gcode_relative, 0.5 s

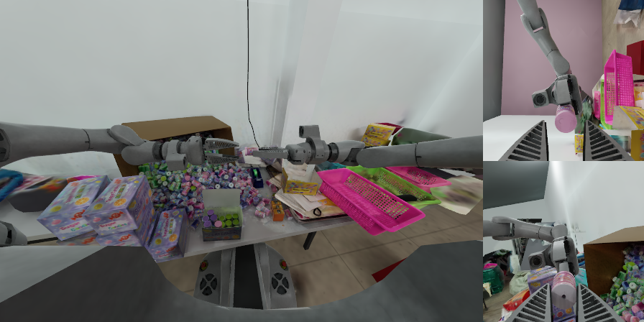R 187 -36 389, 0 100 0, 98 0 -22, 28. L 187 41 392, 0 -100 1, -1 -1 -100, 42. Base. Camera -241 24 603, 86 -1 -50, -1 -100 0

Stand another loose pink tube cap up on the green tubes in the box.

T1 G91 G1 X0.0 Y0.0 Z0.0 A0.0 B0.0 C0.0 S24.5
T2 G91 G1 X1.3 Y-24.7 Z-1.5 A0.2 B-0.1 C-0.9 S43.1
